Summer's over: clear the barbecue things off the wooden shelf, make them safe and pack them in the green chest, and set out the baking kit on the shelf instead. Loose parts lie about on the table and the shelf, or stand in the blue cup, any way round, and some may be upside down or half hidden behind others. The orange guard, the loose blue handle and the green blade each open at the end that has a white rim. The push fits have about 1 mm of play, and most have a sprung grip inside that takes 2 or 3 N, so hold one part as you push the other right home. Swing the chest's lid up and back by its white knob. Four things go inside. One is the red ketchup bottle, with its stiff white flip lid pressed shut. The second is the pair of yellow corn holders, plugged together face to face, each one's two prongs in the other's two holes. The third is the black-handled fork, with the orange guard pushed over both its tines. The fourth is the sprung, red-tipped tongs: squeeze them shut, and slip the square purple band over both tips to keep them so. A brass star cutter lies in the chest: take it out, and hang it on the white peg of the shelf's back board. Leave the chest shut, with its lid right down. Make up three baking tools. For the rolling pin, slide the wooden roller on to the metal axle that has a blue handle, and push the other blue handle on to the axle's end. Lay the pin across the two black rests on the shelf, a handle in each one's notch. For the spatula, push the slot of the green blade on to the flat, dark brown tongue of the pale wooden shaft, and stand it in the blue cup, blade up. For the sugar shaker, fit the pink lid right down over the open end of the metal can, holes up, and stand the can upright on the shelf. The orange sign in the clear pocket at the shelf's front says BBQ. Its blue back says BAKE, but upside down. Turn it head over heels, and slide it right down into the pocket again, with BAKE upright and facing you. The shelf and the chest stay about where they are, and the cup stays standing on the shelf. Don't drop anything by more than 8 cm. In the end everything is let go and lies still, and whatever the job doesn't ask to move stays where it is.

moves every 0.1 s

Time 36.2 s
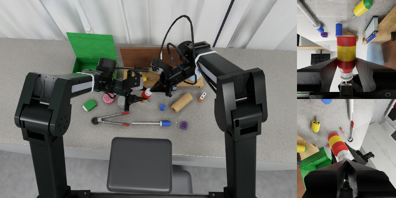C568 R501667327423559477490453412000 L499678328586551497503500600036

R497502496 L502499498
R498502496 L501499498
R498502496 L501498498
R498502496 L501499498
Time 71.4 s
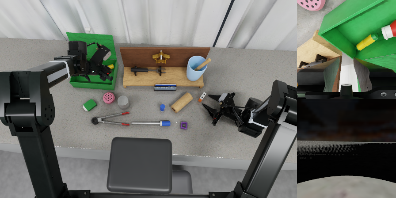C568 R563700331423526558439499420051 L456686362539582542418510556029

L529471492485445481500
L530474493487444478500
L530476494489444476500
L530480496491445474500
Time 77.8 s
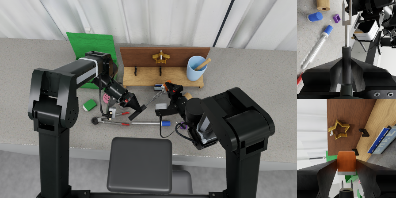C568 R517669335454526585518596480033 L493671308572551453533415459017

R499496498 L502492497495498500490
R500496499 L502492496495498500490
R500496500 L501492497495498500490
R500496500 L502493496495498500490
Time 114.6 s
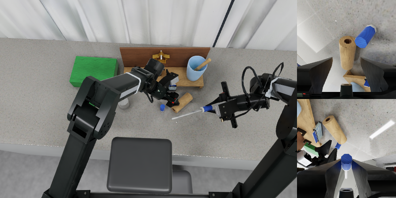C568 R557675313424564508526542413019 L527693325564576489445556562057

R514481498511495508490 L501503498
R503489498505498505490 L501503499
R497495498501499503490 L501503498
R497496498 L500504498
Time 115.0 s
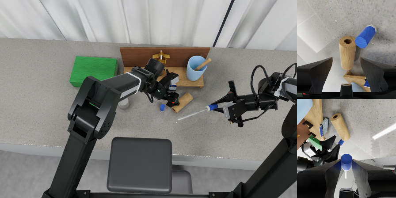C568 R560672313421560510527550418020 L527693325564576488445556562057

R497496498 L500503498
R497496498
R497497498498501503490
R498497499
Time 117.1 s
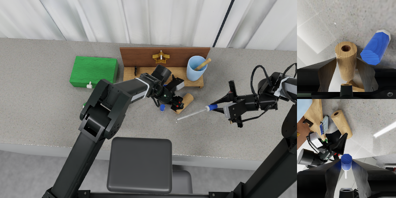C568 R559671313419558510525549417019 L534700323565575487446558561040

L498501502501500501488
L499501502
L499501502
L499498502
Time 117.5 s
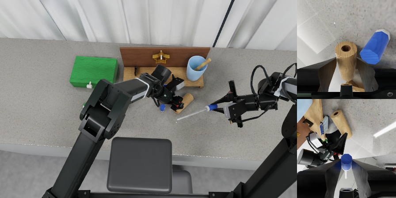C568 R559671313419558510525549417019 L534700323564575487445557561040

L499496501
L497486500
L494476500
L485463498500502501490
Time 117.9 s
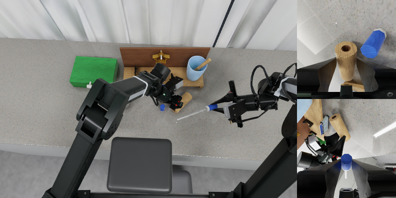C568 R559671313419558510525549417019 L531696323562577488444555561040

L477457496501503501490
L463456490500505503490
L454459486499507505490
L447465480498510506490
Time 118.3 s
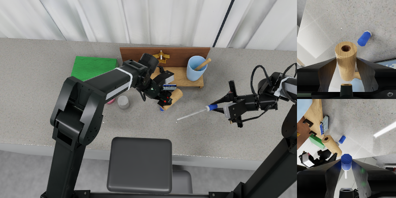C568 R559671313419558510525549417019 L516681321557581485444551565040

L444470476497511506490
R492503506500500499490 L441475471495513505490
R484506512 L440478470495514504490
R468511523 L443481470494514501490
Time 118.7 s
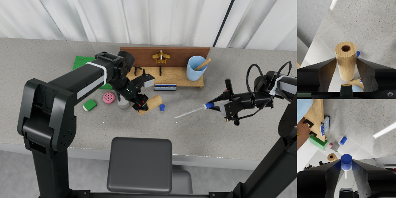C568 R555673316420559510526549417019 L493673312547584474449550570040

R456514530500500499490 L447482471493513500490
R452515533 L465486478494510498490
R453514533500501501490 L481488484495507498490
R468509526501502502490 L500492492497504497490
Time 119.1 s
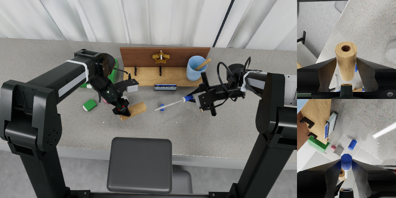C568 R537679326420560508528548417019 L480670306543583465456554572040

R481504519501502502490 L510494496498502497490
R493501510 L512495500499501497490
R497500505 L510495499498500498490
R499499503 L507495498498499498490
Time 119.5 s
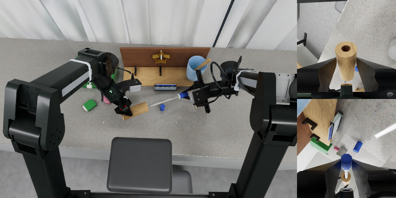C568 R534679329420559509526548416019 L482670306543583464458553573040

R499499503 L506494497498499498490
R499499503 L505495497498499497490
R499500502 L504495496498499497490
L504495496498499497490
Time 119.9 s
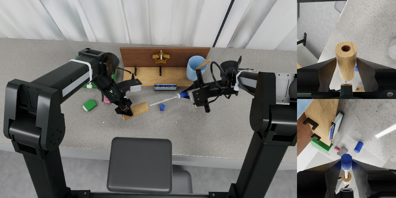C568 R534679329420559509526549417019 L482670306543583465458553573040

L504494496497499498490
L504494497498499498490
L503496498
L502498499
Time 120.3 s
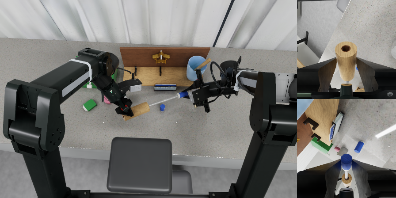C568 R534679329420559510526549417019 L483669306544582464458555572040

L501499499
hold
hold
L500499501499501500490
L500499502499502501490
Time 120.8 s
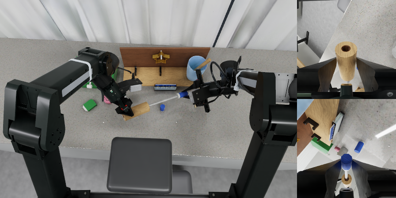C568 R534679329420559510526549417019 L483668306545582463458555572040

L500500502499503501490
L499502502499504502490
L499502502499503502490
L500503501
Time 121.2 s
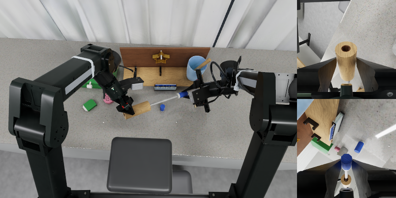C568 R534679329420559510526549417019 L484668306543581461460556572040

L501503501
L502504502
L502504503
L504504503
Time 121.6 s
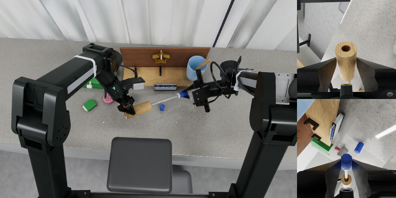C568 R534680330420559510526549417019 L485668307543581460460557572040

L504504504
L504503504
L503503503
R498499499 L503503503
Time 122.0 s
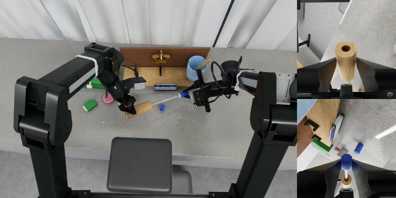C568 R535680330420559510526549417019 L485668307542581460459557572040

R498499499 L502503503
R498499499 L502503503
R498499499 L502503503
R498499499 L503503503
R498499499 L502502502
R498498499 L502501502
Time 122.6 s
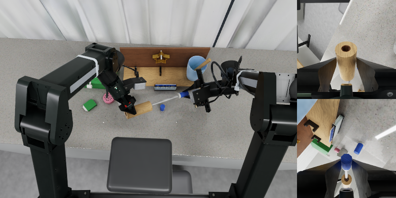C568 R535680330421560510526549417019 L485669307541582459459556572040

R498498499 L502501502
R498498499 L502501502
R498498499 L502500502
R498498499 L502500502
R498498499 L502499501
R498498500 L502499501
R498499500 L502499501
R498498499 L502500501
R498498500 L502500501
R498499500 L502499501
R498499500 L503499501
R499499500 L503499502
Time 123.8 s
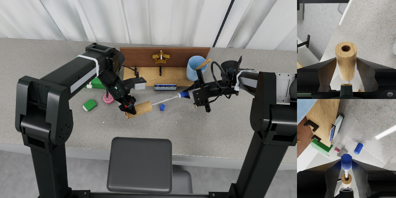C568 R535680330421560510526549417019 L485669307541582460459556572040

R498499500 L504499502
R498498499 L506499502
R498499499 L506499502
R498499499 L505499502
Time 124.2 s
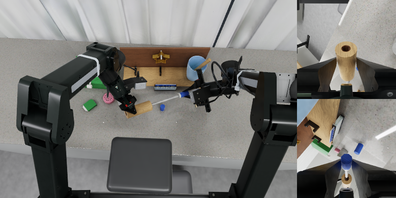C568 R535680330421560511526549417020 L485669308540582459458556572040

R498499499 L505499501
R498499499 L505499501
R498499499 L505499501
R498499499 L505499501
R498499499 L505499502
R498498499 L505499501
R498499499 L505499501
R498499499 L505499501
R498498499 L505499501
R498499499 L505499501
R498499499 L505499501
R498499499 L505500501
R498499499 L505499501
R498498499 L503499501
R498499499 L501499500
R498499499 L496498498
R498499499 L492497496
R498499500 L489496495
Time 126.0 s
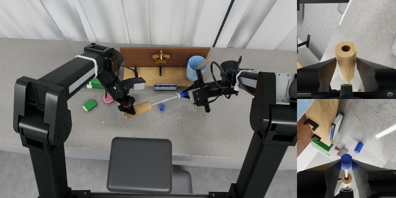C568 R534679329420559510526549417020 L484669307542582460459556572040

L488497495501500499490
R501500504505498500490 L490500494504498501490
R502501508508497501490 L493502492507497503490
R501501513512494502490 L495503492510494505490
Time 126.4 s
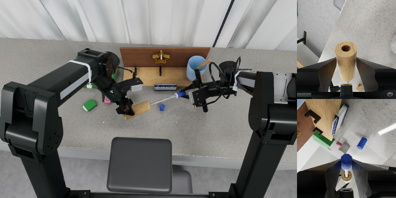C568 R531677329415552508526555420020 L484668306546584470459550576040

R503503518516494500490 L495503489511492508490
R505502519518494499490 L493504488511490511490
R505502521519494498490 L493505488512490512490
R504501521519493498490 L494506488511489511490
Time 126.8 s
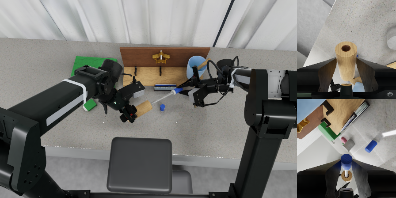C568 R528676334410543508528571435019 L486668304542590492448531579040

R503500520519493499490 L494506487511489511490
R503500519518494499490 L495506487510489510490
R503499518517494499490 L495507487510490510490
R504501515514496498490 L495507489507492508490
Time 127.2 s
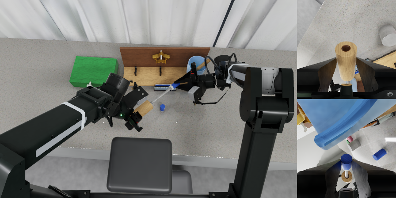C568 R525673338406535506528584453019 L488669303535593513437513576040

R506502512511498497490 L494507491504493507490
R507504510507500496490 L492506492501495506490
R508505508503501495490 L491505494499497506490
R509506507502502495490 L490505494498499505490
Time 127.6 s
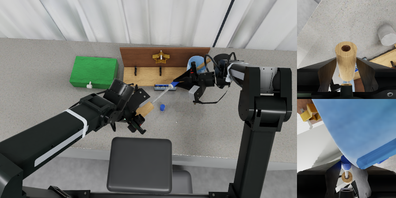C568 R525672339406532506527587459019 L489669302532593519433509574040

R509507507501502495490 L490505493497499505490
R508507506501502495490 L490505493497499505490
R508507506501502494490 L490505493497499505490
R508507506501502494490 L491505494497499505490
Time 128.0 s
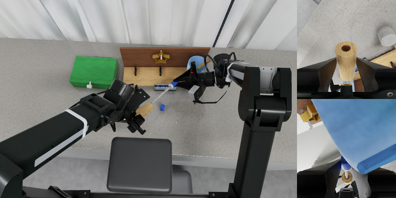C568 R525673340406533506528587459019 L488669301531593518433508574040

R508506505501502495490 L492504495498499504490
R506504504501501496490 L494503498
R503504501 L497500503
R501505499 L499498507
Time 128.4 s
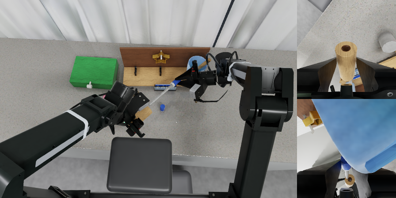C568 R527673341407535508529587460019 L487671299529595514433509574040

R500504498 L499498506
R500503498 L499498505
R500502499 L500499503
L500499502
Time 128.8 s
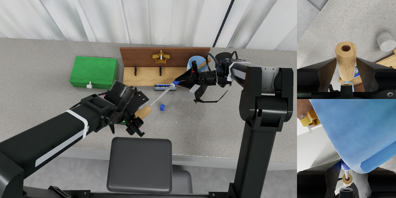C568 R527674341407537508531586460019 L486671300528595516433508573040

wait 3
L501499500
L502498500
L502498500499499501490
L502498498
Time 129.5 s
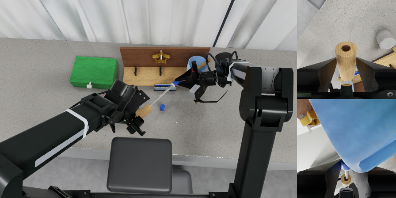C568 R527674341407537508531586460019 L487669301528594517433507574040

L501500498
L501502498
L502502500
L502502500
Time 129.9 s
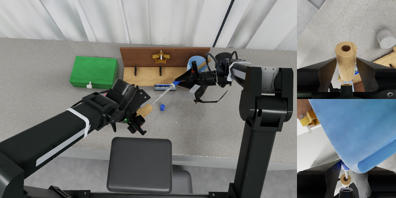C568 R527674341407537508531586460019 L488669301528595517432507573040

L502502500
L503502501
L504502502
L506502503
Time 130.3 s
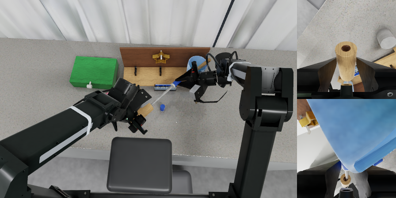C568 R527674341408538508532586460019 L488670301527595515432507573040

R499498500 L506501504
R498498499 L506500504
R497498499 L505500503
R497498499 L504500503
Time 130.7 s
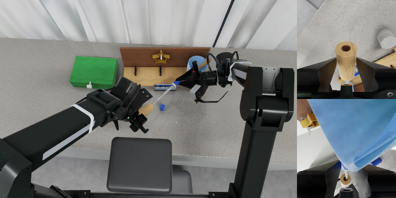C568 R528675341408538509532586461019 L489670302526595515432507573040

R497498498 L504500502
R497498498 L504499502
R498498498 L504500503
R498498499 L504499502
R498498498 L504499502
R498498499 L504498503
R498498499 L503499503
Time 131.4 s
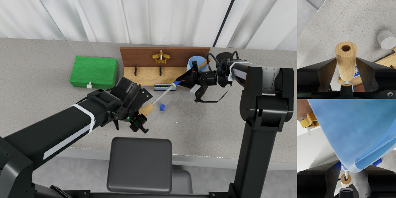C568 R528675341408538509532586461019 L489670302526596515432507573040

R498498499 L503499502
R498498499 L503499502
R498498499 L503499502
R499498498 L503499502
R498498498 L503499502
R499498499 L503499502
R499498499 L502499502
R498498498 L502499502
R498498499 L503499502
R498498499 L503498502
R498498499 L504498503
R498498499 L505498504
R499498499 L505497505
R498498498 L505497504
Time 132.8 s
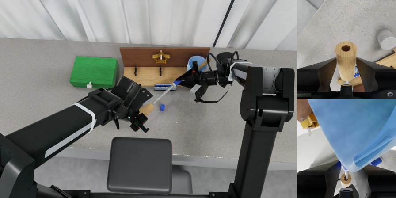C568 R528675342408538509532586461019 L489671302525596514431508572040

R498498498 L505497504
R498498498 L505497504
R497498498 L505497504
R497498498 L505497504
R497498498 L505497503
R497498498 L505497504
R497498498 L505497504
R497498498 L505497504
R497498498 L504497504
R497498498 L504497504
R497498498 L505497504
R497498498 L505497504
R497498498 L505497504
R497498498 L505497504
R497498498 L503497502
R497498498 L501496501
R497498498 L498496497
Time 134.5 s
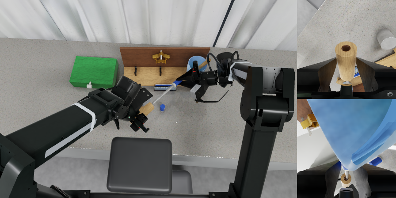C568 R528674342408538509531586460019 L489670302526596514431508572040

R497498498 L495497494
L493498493
L493500493
R502501502 L494502494
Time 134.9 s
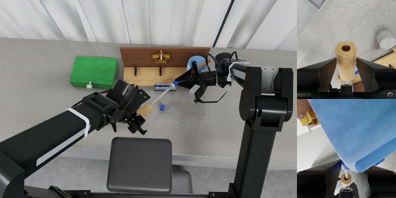C568 R527674341407536508530586459019 L488669301528595517431507572040

R503502502 L494503494
R503502502 L495503494
R503502502 L495503494
R503502502 L495503494
R503502502 L495503494
R502501502 L494502494
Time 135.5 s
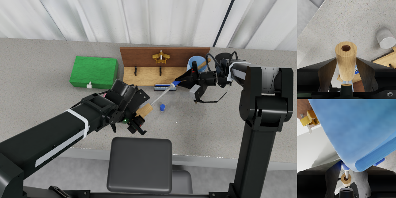C568 R527674341407536508530586459019 L488669301529594518432507573040

R502502501 L495502494
R502502502 L495503494498500502490
R503502502 L495503495498500502490
R504504502501501497490 L495502496
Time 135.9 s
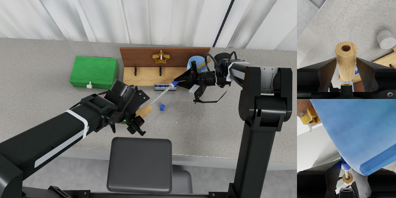C568 R526673340406534507529587459019 L487670300529594517432507573040

R504504502501501497490 L496502497
R504504502501501497490 L497502498
R504504502 L498501499
R503502501
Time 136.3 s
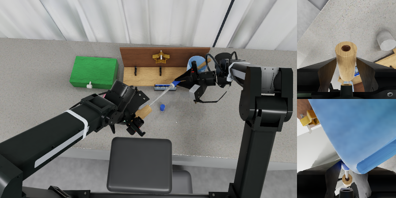C568 R527674341407536508530586459019 L487670300528595516432508573040

hold
hold
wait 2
L500499501
L501499501499500501490
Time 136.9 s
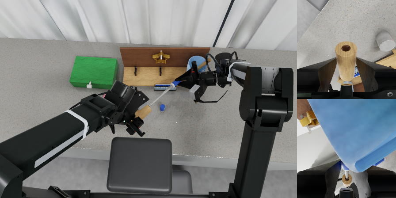C568 R527674341407537508530586459019 L486670300527595516432507573040

L501498502
L502498503499501501490
L502499502
L503500502
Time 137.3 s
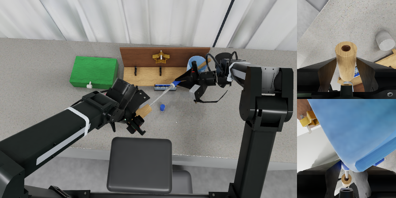C568 R527674341407537508530586459019 L487669300526595514432507573040

L504500503
L504500504
L504500504
L505500504
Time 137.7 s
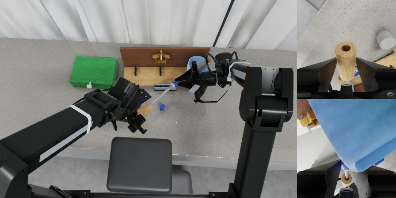C568 R527674341407537508530586459019 L488670301526596514432507573040

L505500504
L505500504
L505499504
L504499503
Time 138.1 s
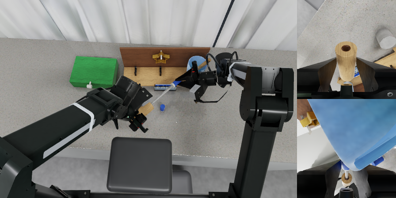C568 R527674341407537508531586459019 L488670302525596514432507573040

L504499502
L503499502
L503499502
L503499501
L503499501
L503499501
L503499501
L502499501
L502499501
L502499500
hold
L503500502
L505501504501501498490
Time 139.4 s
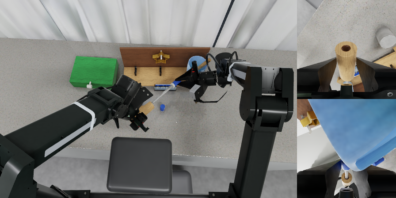C568 R527674341407536508530586459019 L489670303526595515432507573040

L512501511
L516502515
L521503520
L523504522
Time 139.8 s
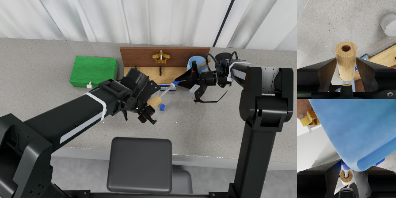C568 R527674341407536508530586459020 L497670311529595515434508574040

L523504522500500501490
L523504522
L521503520
L519503519
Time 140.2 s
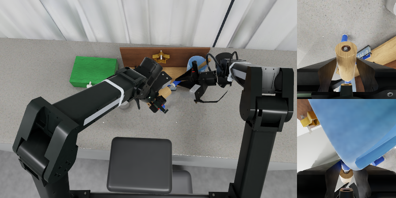C568 R527674341407536508530586459020 L507671320529595516434508574040

L513503513500500502514
L508503509500500502512
L502503504499499502508
L495506499498499504500
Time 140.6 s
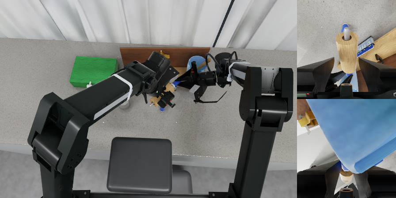C568 R527674341408538508532586460020 L512670324531594517435508575050

L492507496497499504500
L492506497498499504500
L490498496498499504500
L488491495498499504500
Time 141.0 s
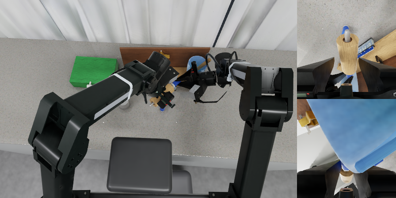C568 R527674341408537508531586460020 L512670323529594515435508575050

L486478494
L485469495501499501500
L485468492503499496500
L486472489505499491500
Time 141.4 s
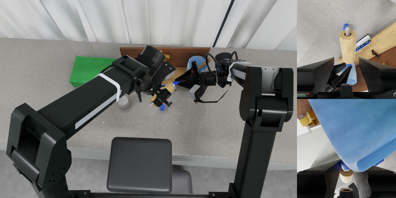C568 R527674341407537508531586460020 L508658320533592518434509575050

L491484487508500485500
L496492487511500481500
L499499489512501480500
L501501491513501481500
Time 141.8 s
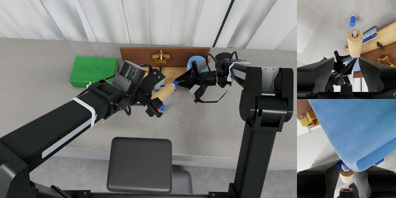C568 R527674341407537508531586460020 L506656314554579529438514577050

L502503492513501482494
L502505492513501483494
L501506493513502485494
L501506493512502486500
